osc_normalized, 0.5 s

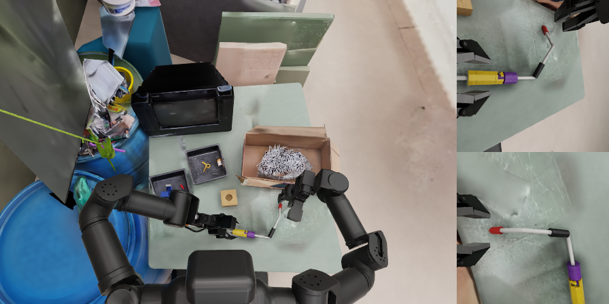R 369 -269 71, -10 19 -98, 30 94 15, 37. L 246 -53 67, -8 -69 -72, -99 12 -1, 41. Camera 76 -7 1314, 38 -1 -92, 2 -100 2

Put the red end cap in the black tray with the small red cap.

[0.000, 0.000, 0.000, 0.000, 0.000, 0.000, 0.28, -0.015, -0.043, 0.000, -0.017, 0.017, -0.009, 0.21]
